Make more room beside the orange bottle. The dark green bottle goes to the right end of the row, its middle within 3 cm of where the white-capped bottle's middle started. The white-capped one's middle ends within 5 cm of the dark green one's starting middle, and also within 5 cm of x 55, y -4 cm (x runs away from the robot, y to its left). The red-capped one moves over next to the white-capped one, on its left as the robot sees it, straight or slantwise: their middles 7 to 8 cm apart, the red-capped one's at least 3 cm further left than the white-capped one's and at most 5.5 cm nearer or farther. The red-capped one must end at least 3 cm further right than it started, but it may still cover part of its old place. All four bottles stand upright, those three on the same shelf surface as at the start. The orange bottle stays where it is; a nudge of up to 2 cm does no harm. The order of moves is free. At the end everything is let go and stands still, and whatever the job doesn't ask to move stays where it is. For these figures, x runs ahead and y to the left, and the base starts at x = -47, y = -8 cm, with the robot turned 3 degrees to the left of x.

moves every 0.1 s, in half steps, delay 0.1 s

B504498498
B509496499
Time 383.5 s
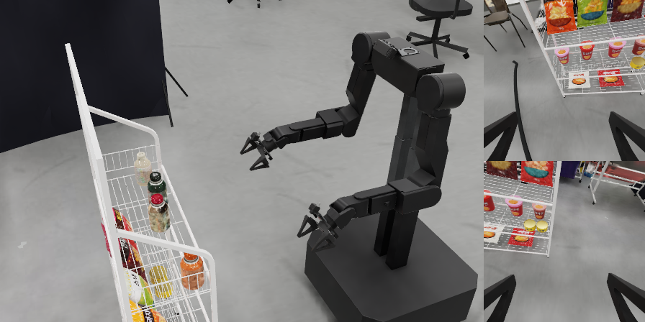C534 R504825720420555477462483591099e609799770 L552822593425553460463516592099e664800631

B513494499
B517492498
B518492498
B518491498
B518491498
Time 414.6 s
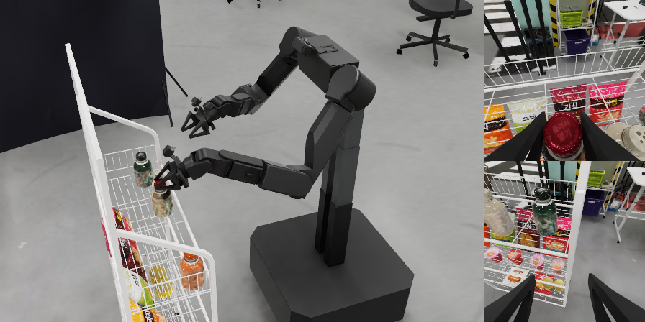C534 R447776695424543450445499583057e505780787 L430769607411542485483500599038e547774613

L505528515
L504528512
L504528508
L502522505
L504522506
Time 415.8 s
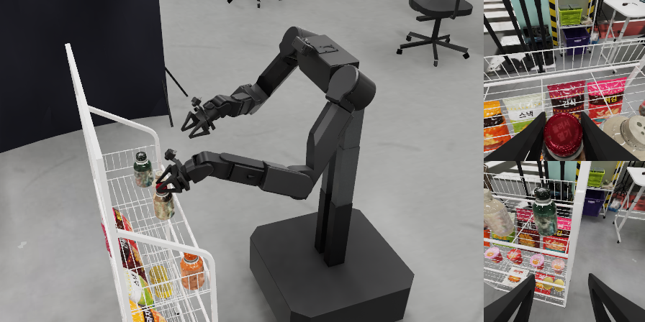C534 R447776695424543450445499583057e505780787 L430774609411543485483500599038e548776614

L500504500
L500504500
hold
L500502500500500500521
L500502500500500500521
L500502500500500500518
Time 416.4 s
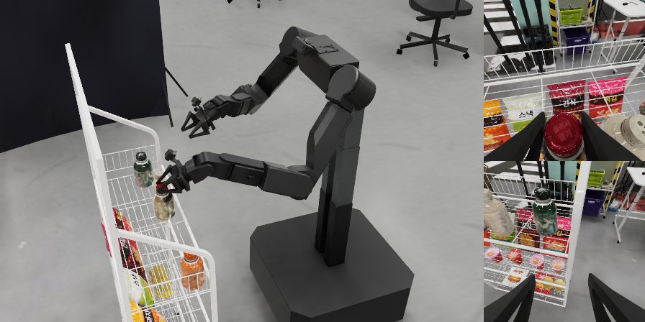C534 R447776695424543450445499583057e505780787 L430774609411543485483500599047e548776614

hold
hold
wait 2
L515498501
L528494504
L555484507
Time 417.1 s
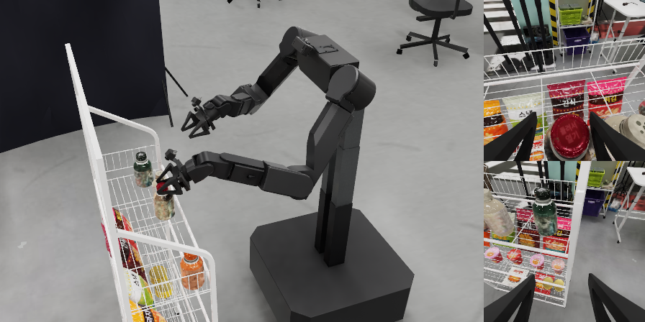C534 R447776695424543450445499583057e505780787 L431774610411543485483500599057e549776614

L574480507
L587472499
L589464500
L578464502
L567468503
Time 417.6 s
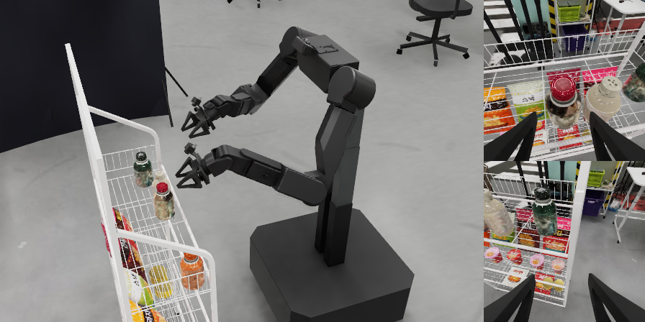C534 R447776695424543450445499583057e505780787 L448771614411544486484500599057e560782613

L549476499
L537482496
L522490493
L514494490
L508498488
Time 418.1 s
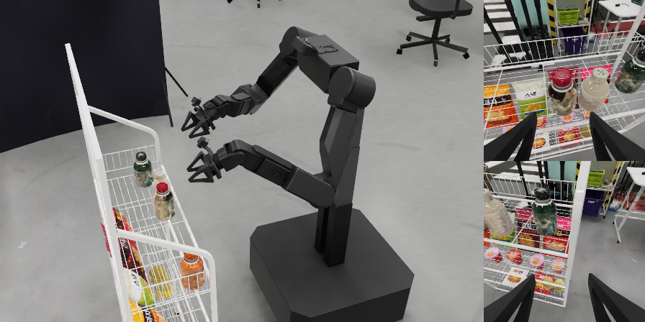C534 R447776695424543450445499583057e505780787 L456767616410542486484500599057e567784613

L509500486
L509500486
L509500486
L507498492
L503498499
hold
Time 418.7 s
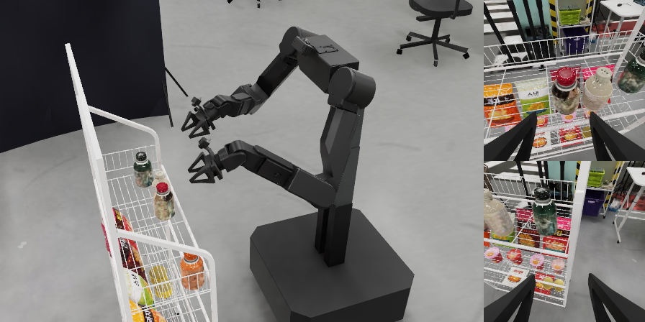C534 R447776695424543450445499583057e505780787 L457767614411542485484501599057e567784612

hold
hold
hold
hold
hold
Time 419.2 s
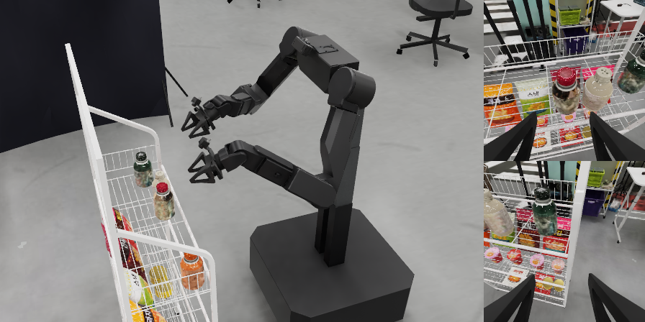C534 R447776695424543450445499583057e505780787 L457767614411542485483501599057e567784612

hold
hold
hold
hold
hold
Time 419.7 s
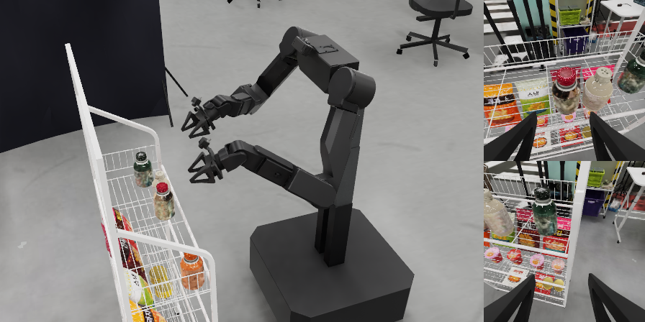C534 R447776695424543450445499583057e505780787 L457767614411542485483501599057e567784612

hold
hold
hold
hold
hold
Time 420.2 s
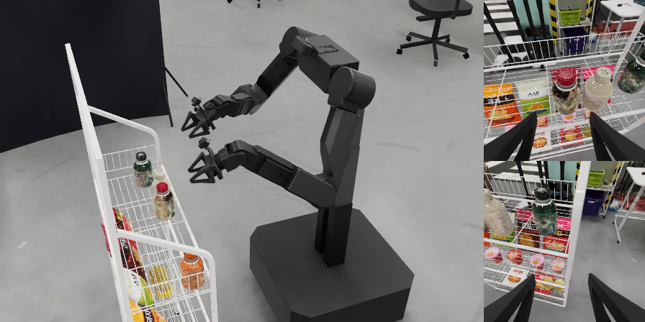C534 R447776695424543450445499583057e505780787 L457767614411542485483501599057e567784612

done
